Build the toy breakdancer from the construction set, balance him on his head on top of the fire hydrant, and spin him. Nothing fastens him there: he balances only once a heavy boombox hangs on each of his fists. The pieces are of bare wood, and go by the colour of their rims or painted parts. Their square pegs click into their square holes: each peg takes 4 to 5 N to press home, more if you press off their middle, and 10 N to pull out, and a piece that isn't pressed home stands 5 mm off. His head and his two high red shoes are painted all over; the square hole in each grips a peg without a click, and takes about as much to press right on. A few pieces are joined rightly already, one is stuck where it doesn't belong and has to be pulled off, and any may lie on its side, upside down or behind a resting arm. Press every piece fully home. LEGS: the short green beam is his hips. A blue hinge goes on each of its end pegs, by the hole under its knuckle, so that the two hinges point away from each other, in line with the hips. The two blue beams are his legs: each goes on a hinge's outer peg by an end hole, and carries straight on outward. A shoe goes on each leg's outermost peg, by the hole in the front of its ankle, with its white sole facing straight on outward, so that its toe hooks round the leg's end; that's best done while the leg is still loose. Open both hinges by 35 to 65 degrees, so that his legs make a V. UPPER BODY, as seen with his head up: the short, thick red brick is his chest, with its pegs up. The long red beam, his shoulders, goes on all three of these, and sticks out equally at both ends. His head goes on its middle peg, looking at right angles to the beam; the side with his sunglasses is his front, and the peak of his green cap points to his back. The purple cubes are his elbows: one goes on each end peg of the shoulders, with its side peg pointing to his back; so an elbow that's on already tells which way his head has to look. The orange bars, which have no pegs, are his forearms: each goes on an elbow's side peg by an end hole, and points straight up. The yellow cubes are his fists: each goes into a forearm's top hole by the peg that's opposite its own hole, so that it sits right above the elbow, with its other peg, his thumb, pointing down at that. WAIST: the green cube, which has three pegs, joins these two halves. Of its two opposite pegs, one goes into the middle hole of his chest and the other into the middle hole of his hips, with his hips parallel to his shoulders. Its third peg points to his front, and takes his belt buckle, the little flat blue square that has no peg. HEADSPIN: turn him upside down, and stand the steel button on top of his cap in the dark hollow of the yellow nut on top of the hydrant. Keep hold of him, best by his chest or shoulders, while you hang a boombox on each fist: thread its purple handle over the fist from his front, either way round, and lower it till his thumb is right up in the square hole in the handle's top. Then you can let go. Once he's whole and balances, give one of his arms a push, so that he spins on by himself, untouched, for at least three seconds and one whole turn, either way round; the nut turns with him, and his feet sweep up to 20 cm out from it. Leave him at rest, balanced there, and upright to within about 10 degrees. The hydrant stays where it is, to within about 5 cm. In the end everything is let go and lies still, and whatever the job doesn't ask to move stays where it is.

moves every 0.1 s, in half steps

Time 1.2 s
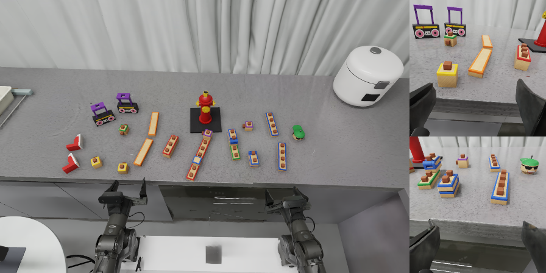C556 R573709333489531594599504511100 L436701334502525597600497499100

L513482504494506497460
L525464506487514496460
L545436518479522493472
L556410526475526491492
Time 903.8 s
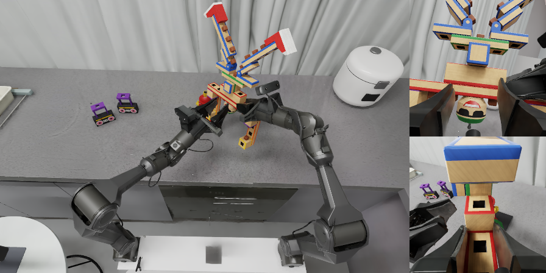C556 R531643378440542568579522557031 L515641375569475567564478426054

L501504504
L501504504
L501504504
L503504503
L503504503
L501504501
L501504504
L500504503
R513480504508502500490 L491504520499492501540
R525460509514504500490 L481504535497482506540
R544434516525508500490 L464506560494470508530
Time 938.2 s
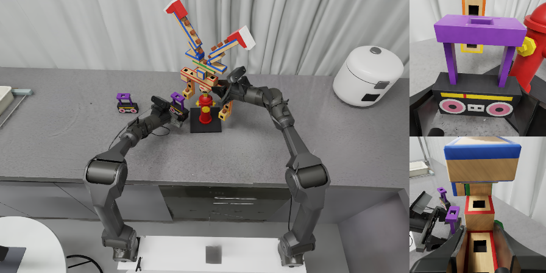C556 R511654410424528558561503579031 L476692414554540574580501441087

R500506500 L504484518500492492490
R499506501 L501484516502492493490
R499506501 L501484513502492493490
R500506500 L501484513502492493490
R500506500 L501484513502492490490
R500506500 L500482514502492490490
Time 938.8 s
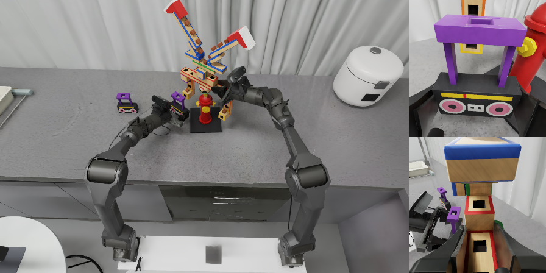C556 R511654410424528558561503579031 L476692414555540573580500440087

R499506501 L500484514500492492490
R499506501 L500484514500490492490
R500506500 L497482514500490492490
R500506500 L497484514502490493490
R499506501 L497482514502490493490
R500506500 L497482514502490493490
R500506500 L497482514500490492490
R499506501 L497482514502490490490
R500506500 L497482514503490492490
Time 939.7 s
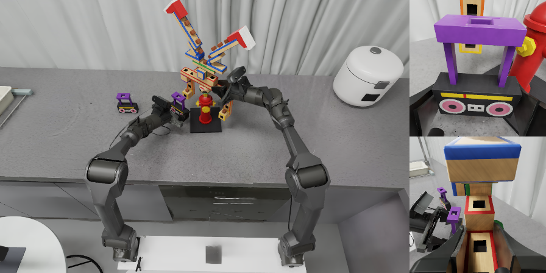C556 R511654410424528558561503579031 L476692414555540573580500440087

R500506500 L497482514502490493490
R499506501 L498484513500490492490
R499506501 L498484513500490492490
R500506500 L498484513500490492490
R500506500 L498484513502490493490
R500506500 L498484513502490493490
R499506501 L497484514500490492490
R499506501 L497484514500490492490
R500506500 L497484514500490492490
R500506500 L497484514502490493490
R500506500 L496490513499490493490
R500506500 L496496513499490493490
R500506500 L496502513496490493490
R499506501 L494506511496490493490
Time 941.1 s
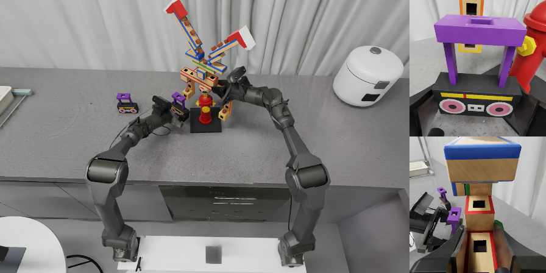C556 R511654410424528558561503579031 L477693414555541573580500440087

R499506501 L494510511494490494490
R500504500 L494508511496490496490
R500504500 L494502511496490493490
R499504501 L494498511497490494490
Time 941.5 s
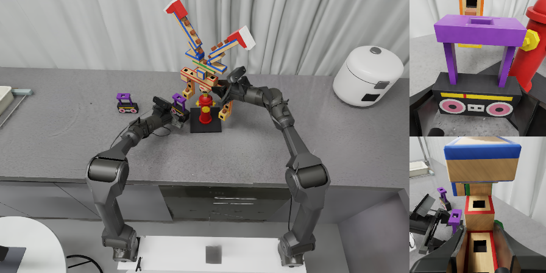C556 R511654410424528558561503579031 L477694414555542572580500439087

R499504501 L494496511499488493490
R500504500 L494494511499488493490
R500504500 L494494511499488493490
R499506501 L494494511499488493490
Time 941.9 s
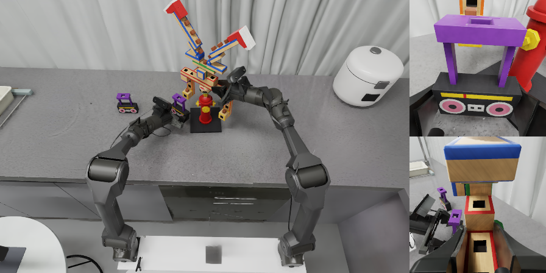C556 R511654410424528558561503579031 L477695414555542572580500440087

R499506501 L494494511499490493490
R500504500 L494494511499490493490
R500504500 L494494511499488493490
R500504500 L494494511499488493490
R499506501 L494494511499490493490
R499504501 L494494511499490493490
R500504500 L494494511499490493490
R500504500 L494494511499490493490
R499506501 L494494511499490493490
R500504500 L494494511499490493490
R500504500 L494494511499490493490
R499504501 L496494507499492496490
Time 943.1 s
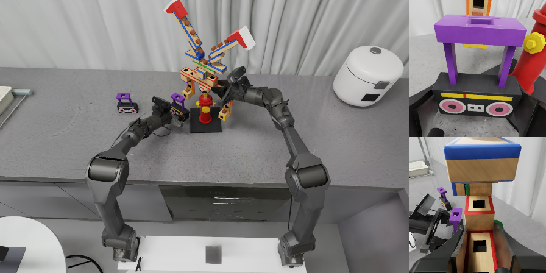C556 R511654410424528558561503579031 L476694415553541574582497443087

R499504501 L499496504
R500504500 L501496501
R500504500 L503496500
R499504501 L504494501
R499504501 L504494501
R500504500 L501496501
R500504500 L501494501
R499504501 L501494501
R499506501 L501494501
R500502500 L507492513503498500490
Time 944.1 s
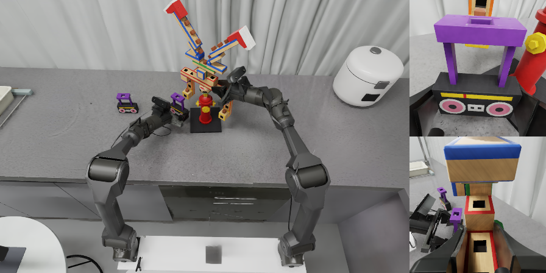C556 R511654410424528558561503579031 L476695415552542574582497443087

R500500500 L511490520
R499498501 L514488523501498501490
L511488517
R497496500501500501490 L508488514
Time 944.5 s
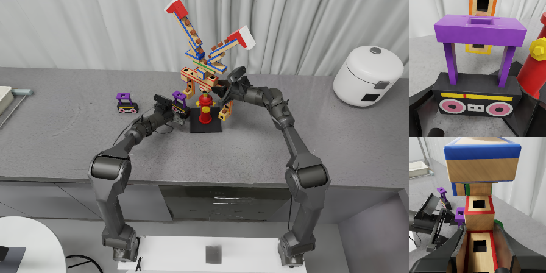C556 R511654410424528558562504579031 L477694418552542575583498444087

R497496500 L507488516503498503490
R497496500 L508488517
R497494500 L508488517
R497492500 L508486517
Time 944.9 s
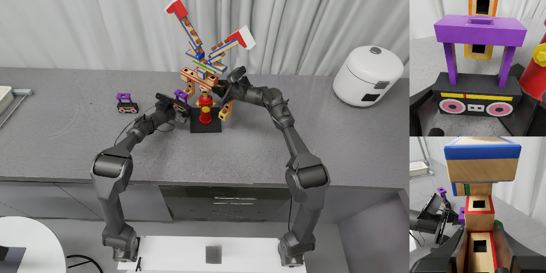C556 R511654410424528558562504579031 L479694420551542575583498444087

R497492500 L505488514
R497492500 L501488510
R497492500 L500488506
R497492500 L499488504
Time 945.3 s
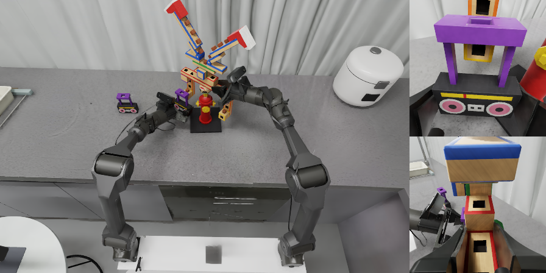C556 R511654410424528558562504579031 L479695421551542575583498444087

R497494500 L499486504506498503490
R497494500 L499486504506498503490
R497494500 L499486504
R497494500 L499488504
R497494500 L497488503
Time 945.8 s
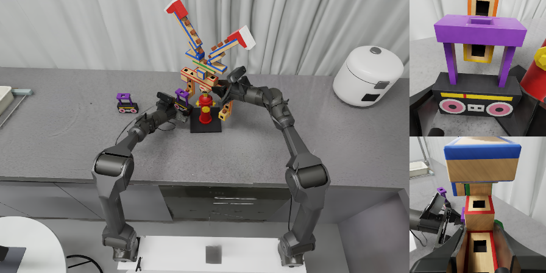C556 R511654410424528558562504579031 L479694421551542575583499444087

R497494500 L497488503
R500494500 L497488503
R500494500 L497488503
R500494500 L497488503
R500494500 L497488503
R500494500 L497488503
R499494501 L497488503
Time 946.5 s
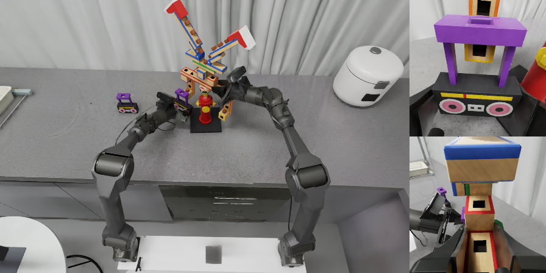C556 R511654410424528558562504579031 L479694421550542575583499445087

R499494501 L500488503
R500496500 L501488501
R500496500 L501488501
R500496500 L501490501
R500496500 L500488500
R500496500 L500488500
R500496500 L500488500
R500496500 L501490501
R501496501 L501490501
R501496501 L501482504
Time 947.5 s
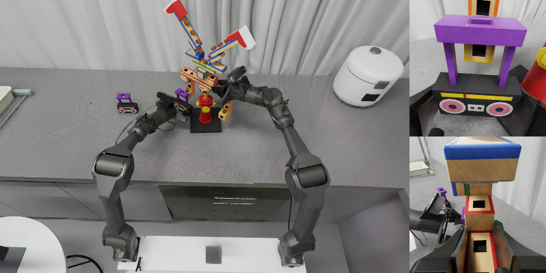C556 R511654410424528558561504579031 L479694422550542576583500445087

L503474509506500500490
R500496500 L505476511
R500496500 L508486511
L510494510503500500490
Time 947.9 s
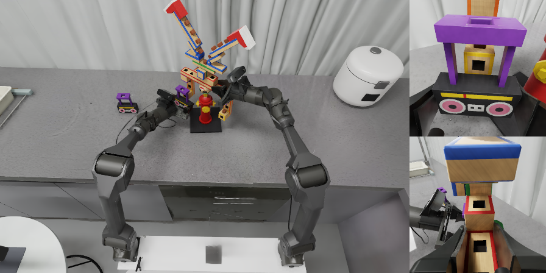C556 R511654410424528558561504579031 L480691423550540577583501445087

R501496501 L508502511
R501496501 L503506509
L501504507
L501504504
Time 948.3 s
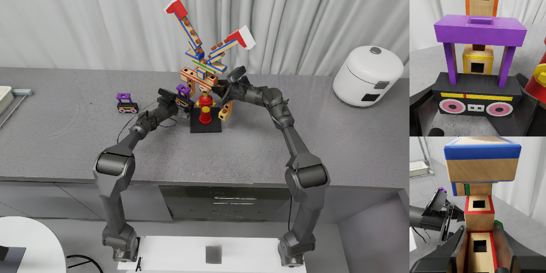C556 R511654410424528558561504579031 L481691424551539577583502444087

L500504503
L500504503
L500504503
L500504503
L500504503
L500504503
L500504503
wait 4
L500506500
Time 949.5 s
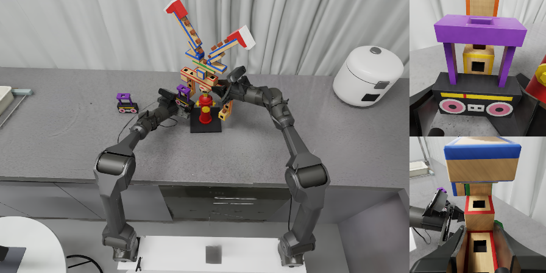C556 R511654410424528558562504579031 L481691424550539577583502445087

L500512500497500500490
L506512509499502499490
L510508516
L514504517503504500490
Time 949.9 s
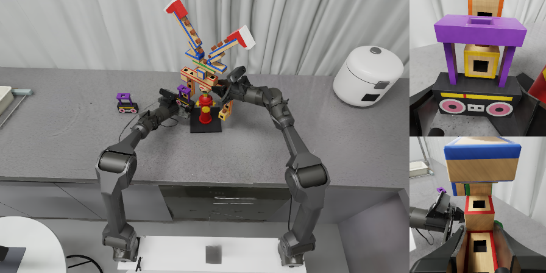C556 R511654410424528558562504579031 L482693426550540577583501445087

L513498510
L511494509
L511494509
L511494509
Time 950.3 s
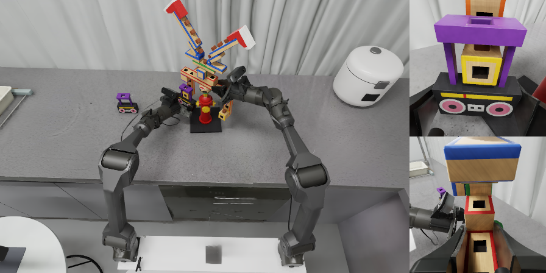C556 R511654410424528558562504579031 L483694428551539576583501444087

L510492507504504499490
L508492509
L506492506
L504490501
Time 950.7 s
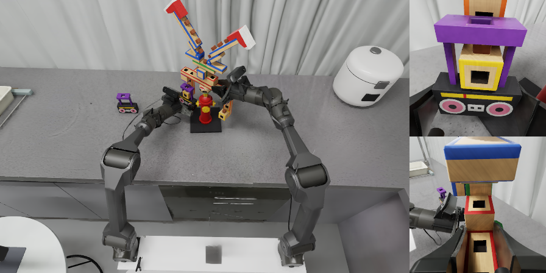C556 R511654410424528558562504579031 L484694430552539576582501443087

L501490499
L501490499
L503490497
L501490499
L501490499
L503490497
L503490497
L501490499
L501490499
L501490499
L501490499
L503490497
L503490497
L501490499
L501490499
L503490497
L503490497
L503490497
L500490497
L500490497
L503490497
L501490499
L500490497
L503490494
L504490493
L504490493
L504490493
L504498493500502500490
L503506492
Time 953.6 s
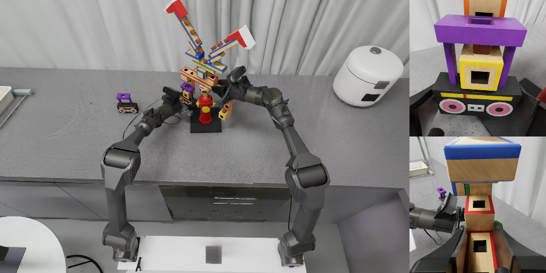C556 R511654410424528558562504579031 L484694430552538576582501443087

L503514492496502501490
L503522492
R501500499 L503530492494502503490
R501498499 L500536492493502504490
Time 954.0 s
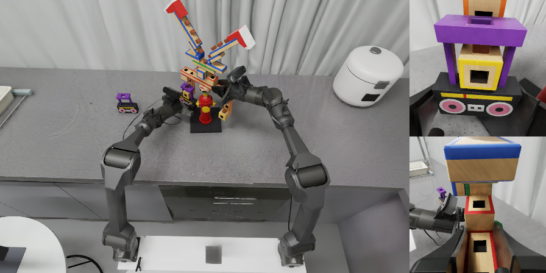C556 R511654410424528558562504579031 L485694430552538576583501443087

L500536492493502504490
R499498499 L500540492491502506490
R499496499 L500546492491502506490
R499496499 L497552491489502505490
R500496500 L499552490490502507490
R500494500501500501490 L497554491489502505490
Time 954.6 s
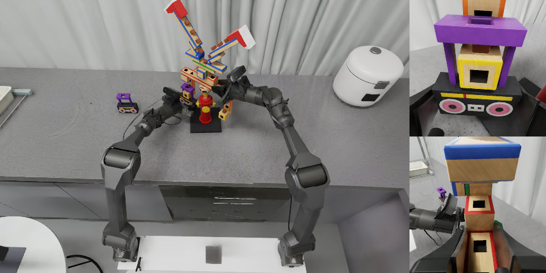C556 R511654410424528558562504579031 L485695430552538576582501443087

R501494499 L497560491487502507490
R500494500 L497560491487502507490
R499494499 L497558491490502507490
R499494499 L497558491490502507490
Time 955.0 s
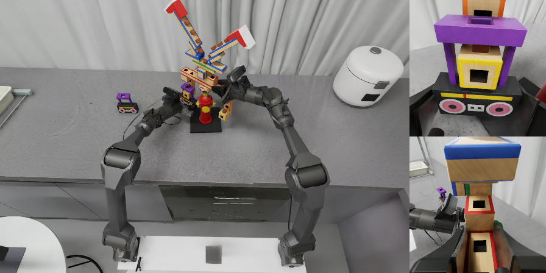C556 R511654410424528558562504579031 L485695430552539576582501443087

R500494500 L496558493490500507490
R500494500 L497558491489500505490
R500494500 L497558491489500505490
R500494500 L494558491489500505490
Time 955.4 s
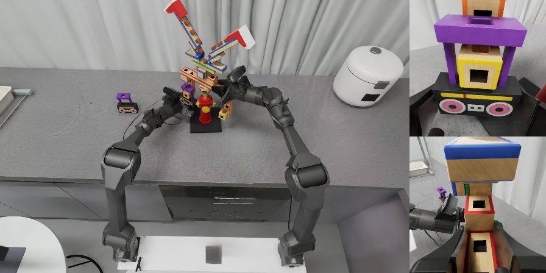C556 R511654410424528558562504579031 L485695430552538576582500443087

R500494500 L494558491489500505490
R499494499 L494558491489502508490
R499496499 L494558491489502508490
R500496500 L494558491489500505490
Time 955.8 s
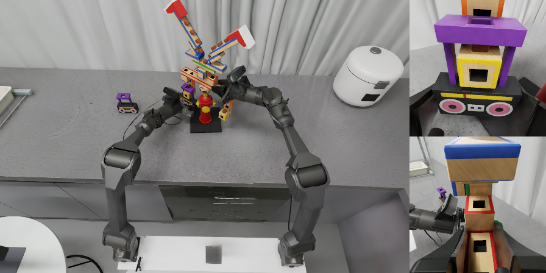C556 R511654410424528558562504579031 L485695430552539576582501443087

R500496500 L496556493489500505490
R500496500 L494556491489500505490
R500496500 L494556491489500505490
R500496500 L496556493489500505490
R500496500 L494556491489500505490
R500496500 L494556491489500505490
R500496500 L494556491489500505490
L496546493491500506490
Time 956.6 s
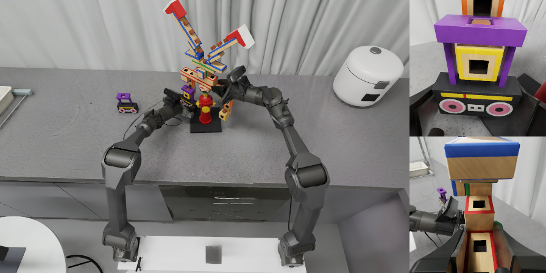C556 R511654410424528558562504579031 L485697429552540575582500443087

L494542494491500506490
L494540494491500506490
L494540494491500506490
L494538494491500506490
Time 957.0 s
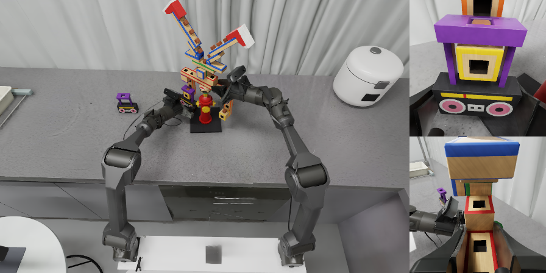C556 R511654410424528558562504579031 L485697429552540575582500443087

L494538494493500504490
L496538496494500506490
L496538496494500506490
L494538494493500504514
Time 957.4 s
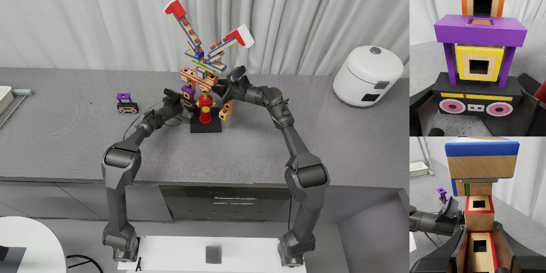C556 R511654410424528558562504579031 L485697429552540575582500443087

L496538496493500504514
L496538496493500504512
L496530496494500506500
L496524496496500504500
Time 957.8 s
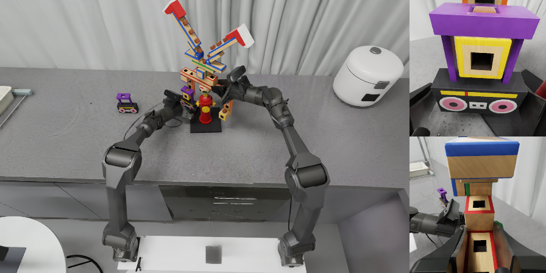C556 R510654410424528558562504579031 L485699429552542575582500443099

L496522496
L496520496
L496522496
L496522496
L496522496
L496522496
L494522497
L494518497
L496512499
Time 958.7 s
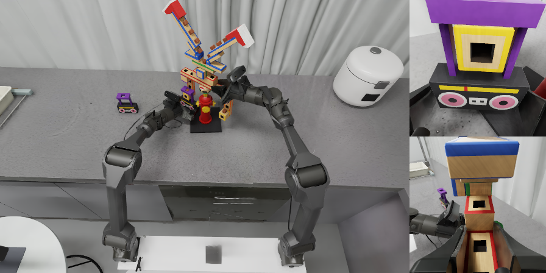C556 R510654410424528558562504579031 L485701429552543574582499443099

L496508499
L496508499
L496508499
L496508499
L496508499
L496506499
L496506499
L497506500
L497506500
L496506499
L496506499
L497506500
L497504500
L497504500
L497504500
L497504500
L497504500
L497504500
L497504500
L483496480
L470486463
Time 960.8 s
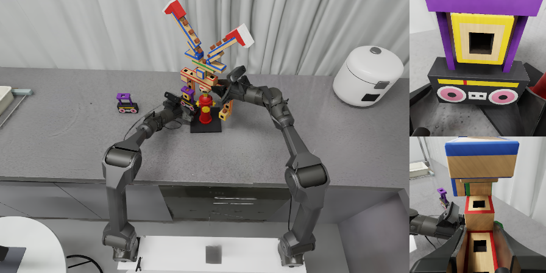C556 R510654410424528558562504579031 L484703427552545573582499443099

L444482442503502509500
L426472435508502511500
L412488443514502520500
L410508453517500526500
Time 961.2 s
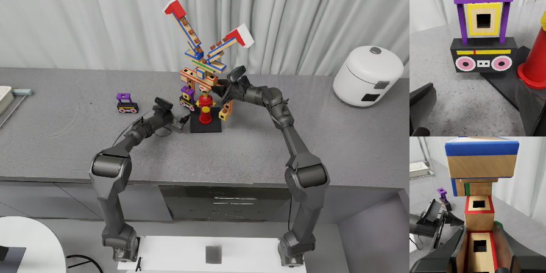C556 R510654410424528558562504579031 L473701417548547574581509442099

L399512470515492524500
L389506480512482519500
L379492489508472509500
L373486495507464502500
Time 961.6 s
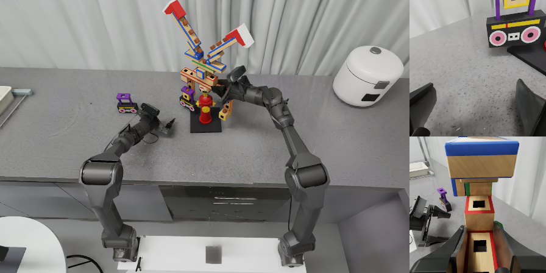C556 R510654410424528558562504579031 L456701413535546582585521452099

L376484498504460496500
L380486499503460492500
L388490497503460486500
L395494495505462482500
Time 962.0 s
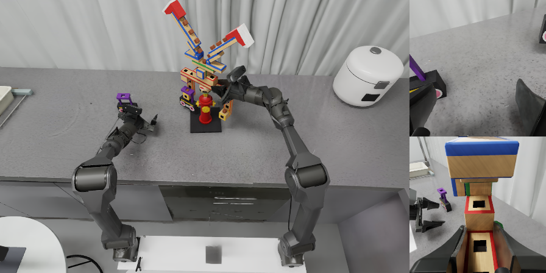C556 R510654410424528558562504579031 L436699413515544588595519474099

L408500497507464479500
L419504500510466476500
L434506500512472478500
L445506503515476480500
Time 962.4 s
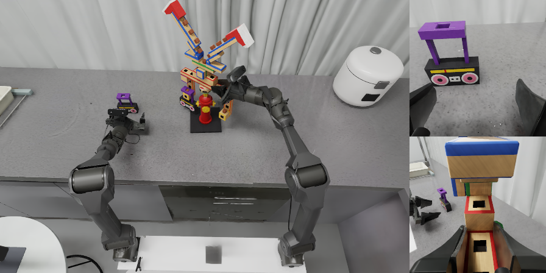C556 R510654410424528558562504579031 L423699411501542591600508495099

L457506505514482486500
L465506506512486489500
L473504507510490493500
L479502507510494496500
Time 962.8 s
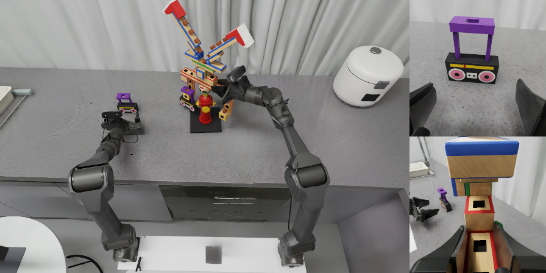C556 R510654410424528558562504579031 L417701411494540592600502506099

L487502507510498499500
L491500506510500499500
L496498507510502499500
L497498508508502500500
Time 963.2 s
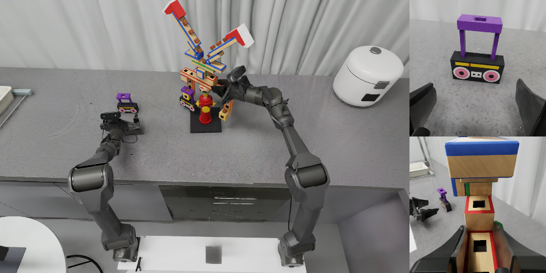C556 R510654410424528558562504579031 L416701411492539592600501508099

L500498508508504500500
L500498508508504500500
L500498508508504500500
L500498508508504500500
L500498508508504500500
L500498508508504500500
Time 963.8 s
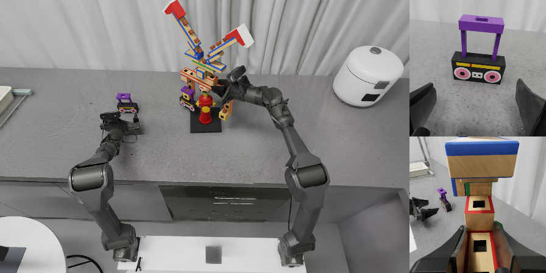C556 R510654410424528558562504579031 L415701411492539592600501508099

L501496507507504502500
L504496504506504500500
L503496503
L503496503
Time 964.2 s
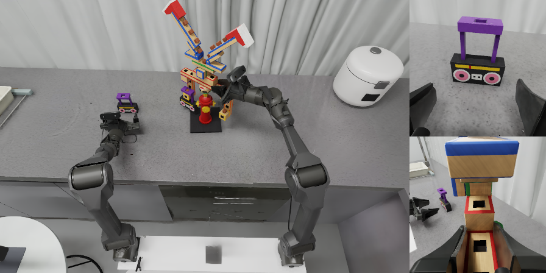C556 R510654410424528558562504579031 L415701412493537593600501507099

L501496501
L501496501
L501496501
L503496503
L503496503
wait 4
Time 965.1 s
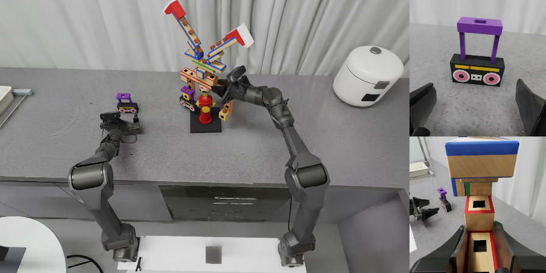C556 R510654410424528558562504579031 L415701412494536593600501507100

L500504520
L498510538501500501500
L495510552504502501500
L495504555
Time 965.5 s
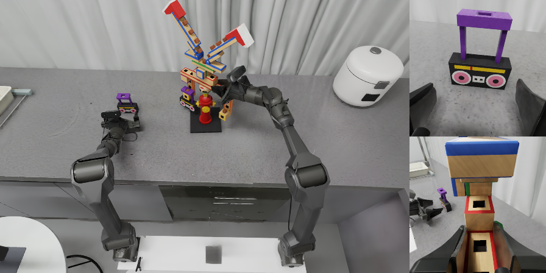C556 R510654410424528558562504579031 L414705417494537593600500507099

L499498542
L502494537
L505490531
L507488530506502503500
